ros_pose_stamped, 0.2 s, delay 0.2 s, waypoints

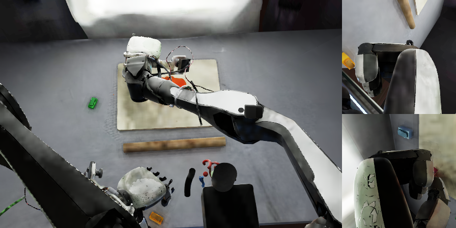R 552 169 24, 26 68 -68, -93 36 0, 14, tips 44 89 66, 44 50 72, 27 74 5, 42 71 -8, 54 69 -23. L 111 114 54, -23 -21 -95, 82 -56 -7, 60, tips 0 -112 82, -1 -27 83, 20 -69 19, 39 -66 14, 58 -65 9. Camera -102 93 1013, 45 -3 -89, -7 -100 0
right_pose: {position: {x: 0.5517, y: 0.1687, z: 0.0242}, orientation: {x: -0.521, y: 0.755, z: 0.226, w: 0.329}}
right_gripper: {position: 0.0139}
right_thumb: {thumb_x: 0.0439, thumb_y: 0.0891, thumb_z: 0.0660}
right_index: {index_x: 0.0443, index_y: 0.0498, index_z: 0.0716}
right_middle: {middle_x: 0.0269, middle_y: 0.0739, middle_z: 0.0049}
right_ring: {ring_x: 0.0419, ring_y: 0.0712, ring_z: -0.0083}
right_little: {little_x: 0.0543, little_y: 0.0692, little_z: -0.0233}
left_pose: {position: {x: 0.1113, y: 0.1144, z: 0.0536}, orientation: {x: 0.870, y: 0.466, z: -0.152, w: 0.041}}
left_gripper: {position: 0.0597}
left_thumb: {thumb_x: 0.0005, thumb_y: -0.1120, thumb_z: 0.0817}
left_index: {index_x: -0.0010, index_y: -0.0269, index_z: 0.0828}
left_middle: {middle_x: 0.0198, middle_y: -0.0689, middle_z: 0.0188}
left_ring: {ring_x: 0.0389, ring_y: -0.0665, ring_z: 0.0144}
left_little: {little_x: 0.0579, little_y: -0.0646, little_z: 0.0086}

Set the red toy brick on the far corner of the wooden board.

right_pose: {position: {x: 0.5505, y: 0.1696, z: 0.0238}, orientation: {x: -0.522, y: 0.755, z: 0.225, w: 0.328}}
right_gripper: {position: 0.0486}
right_thumb: {thumb_x: 0.0435, thumb_y: 0.0982, thumb_z: 0.0686}
right_index: {index_x: 0.0443, index_y: 0.0443, index_z: 0.0740}
left_pose: {position: {x: 0.1110, y: 0.1144, z: 0.0539}, orientation: {x: 0.870, y: 0.467, z: -0.151, w: 0.044}}
left_gripper: {position: 0.0652}
left_thumb: {thumb_x: 0.0007, thumb_y: -0.1106, thumb_z: 0.0817}
left_index: {index_x: -0.0009, index_y: -0.0276, index_z: 0.0827}
